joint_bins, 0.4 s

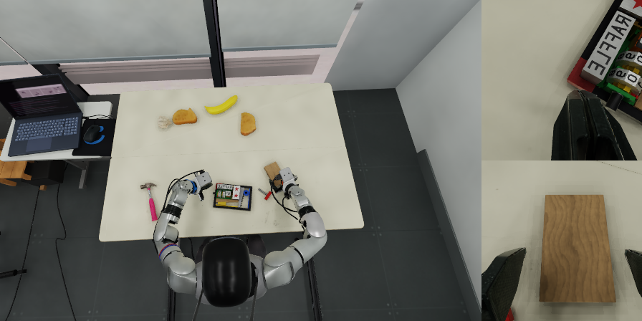R joints -44 -62 62 28 72 9 14, 369 -229 43, 71 30 -64, 38 -93 -2, 81. L joints -50 35 -36 28 -12 26 -56, 349 83 57, 25 -62 -74, -93 -37 0, 0. Camera 68 -35 1104, 35 -2 -94, -7 -100 0

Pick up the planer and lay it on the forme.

119 150 131 161 121 124 138 255 128 128 128 128 128 128 128 0
